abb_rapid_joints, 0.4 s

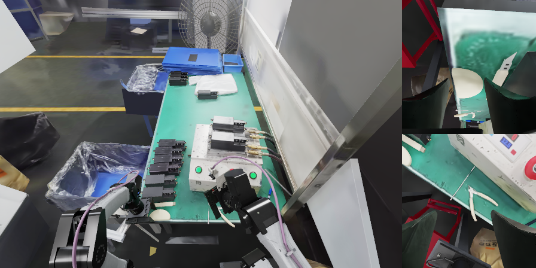R joints 22 50 54 -50 -6 -6, 211 -130 198, 60 35 -72, 50 -86 0, 86. L joints -1 92 47 -46 5 -91, 238 174 16, -2 -9 -100, 100 -1 -2, 56. Camera -70 -49 863, 69 -3 -73, -6 -100 -2
T_ROB_R: MoveAbsJ [21.7,49.8,53.6,-50.3,-5.8,-6.0], vmax, fine, tool0;
T_ROB_R: g_MoveTo 85.9;
T_ROB_L: MoveAbsJ [-1.2,91.7,47.0,-46.5,5.2,-90.8], vmax, fine, tool0;
T_ROB_L: g_MoveTo 55.5;

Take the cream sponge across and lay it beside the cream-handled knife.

T_ROB_R: g_MoveTo 87.0;
T_ROB_L: MoveAbsJ [0.3,84.5,63.9,-65.7,-1.7,-80.6], vmax, fine, tool0;
T_ROB_L: g_MoveTo 58.9;
